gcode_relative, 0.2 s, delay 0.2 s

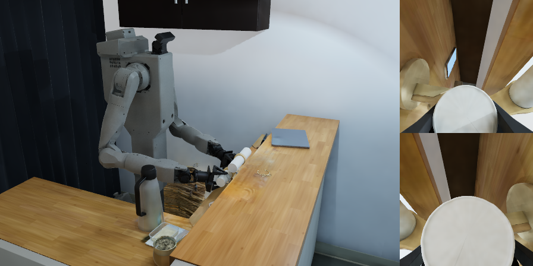R 578 -271 115, 88 44 -16, -18 2 -98, 67. L 592 -111 116, 76 -64 -13, 16 -1 99, 49. Base. Head 0 40. Camera 1034 -1834 960, -33 88 -34, 94 35 0

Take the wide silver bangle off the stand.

T1 G91 G1 X0.9 Y-27.1 Z2.3 A-0.4 B-0.1 C-0.4 S62.2
T2 G91 G1 X0.0 Y0.0 Z0.0 A0.0 B0.0 C0.0 S45.3
